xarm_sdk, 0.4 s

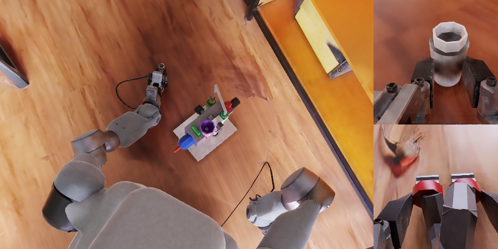R 94 -496 27, -31 -75 -59, -77 56 -31, 64. L 578 373 22, 85 28 -44, 31 -95 0, 24. Camera 122 3 1427, 19 10 -98, 46 -89 0
right.set_servo_cartesian([94.4, -496.5, 26.8, -152.2, -48.5, -147.3])
right.set_gripper_position(537)
left.set_servo_cartesian([578.1, 372.5, 22.3, -179.4, -63.8, 17.6])
left.set_gripper_position(200)

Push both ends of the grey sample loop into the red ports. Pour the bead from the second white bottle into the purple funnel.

right.set_gripper_position(193)
left.set_servo_cartesian([578.9, 372.2, 23.3, -180.6, -64.1, 18.4])
left.set_gripper_position(0)
